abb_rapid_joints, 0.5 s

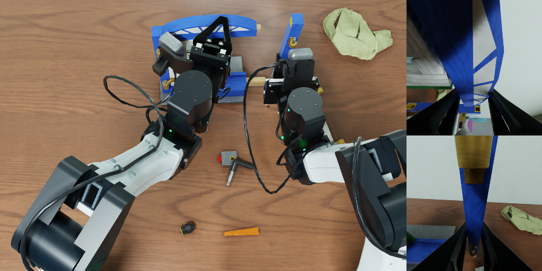R joints 20 115 42 64 16 2, 482 -131 136, 99 5 -15, 5 -100 0, 20. L joints -34 106 55 52 -16 -90, 473 4 251, 96 -29 1, -1 0 100, 43. Camera 34 36 901, 34 0 -94, 0 -100 0
T_ROB_R: MoveAbsJ [20.2,114.9,42.2,63.5,16.5,2.5], vmax, fine, tool0;
T_ROB_R: g_MoveTo 20.1;
T_ROB_L: MoveAbsJ [-33.6,106.0,55.2,51.6,-15.8,-90.5], vmax, fine, tool0;
T_ROB_L: g_MoveTo 43.0;

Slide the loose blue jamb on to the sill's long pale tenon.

T_ROB_R: MoveAbsJ [20.7,119.5,42.4,66.5,16.8,3.3], vmax, fine, tool0;
T_ROB_R: g_MoveTo 0.0;
T_ROB_L: g_MoveTo 0.0;
